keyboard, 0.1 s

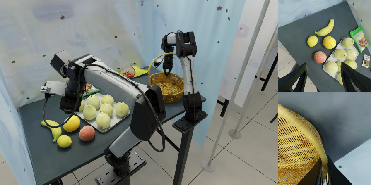R 192 647 1146, -2 100 -7, 21 7 98, 9. L -278 458 571, -45 84 30, -3 -35 94, 65. Camera 719, 0 58 82, 100 1 0

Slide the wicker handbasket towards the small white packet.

R> x6 L> x1
